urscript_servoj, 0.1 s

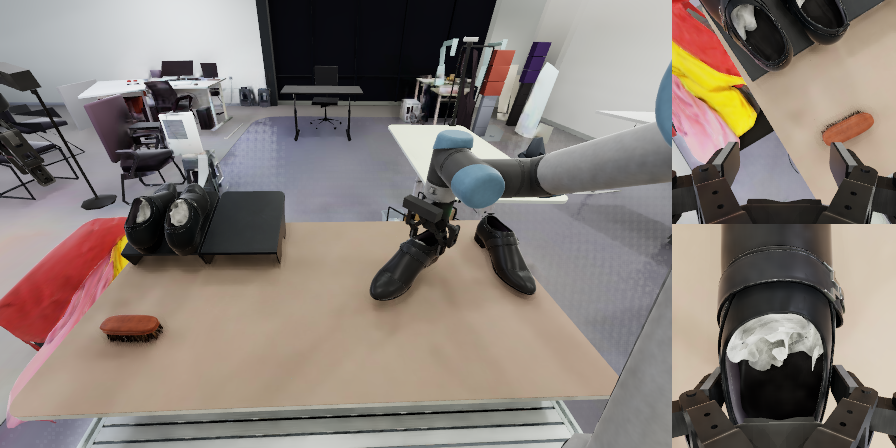R joints -179 -74 109 -125 -90 234, 535 -260 100, 0 0 -100, 79 61 0, 75. L joints -179 -101 100 -98 -91 32, 443 542 359, 15 -1 -99, -51 -86 -6, 66. Camera -21 10 573, 81 -3 -59, -3 -100 1
servoj([-3.1216, -1.2883, 1.9043, -2.1853, -1.5715, 4.0768]) # right
rq_move(30) # right
servoj([-3.1238, -1.7676, 1.7524, -1.7031, -1.5875, 0.5562]) # left
rq_move(57) # left

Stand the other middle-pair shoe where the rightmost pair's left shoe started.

servoj([-3.1562, -1.2928, 1.9288, -2.2057, -1.5721, 3.6879]) # right
rq_move(150) # right
